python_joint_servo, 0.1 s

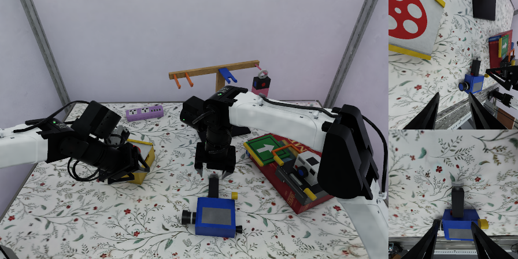R joints 52 130 121 -78 -2 57, 277 -37 102, 2 6 -100, -9 -99 -7, 55. L joints -36 80 55 -33 14 -49, 257 161 132, 28 -50 -82, 7 -84 54, 51. Camera -166 0 647, 76 2 -65, 1 -100 -1
right.servo_j([0.908, 2.266, 2.114, -1.353, -0.030, 0.995])
right.gripper.move(0.055)
left.servo_j([-0.629, 1.388, 0.967, -0.578, 0.243, -0.856])
left.gripper.move(0.051)

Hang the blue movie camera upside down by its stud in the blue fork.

right.servo_j([0.919, 2.279, 2.076, -1.361, -0.013, 1.005])
right.gripper.move(0.056)
left.gripper.move(0.052)
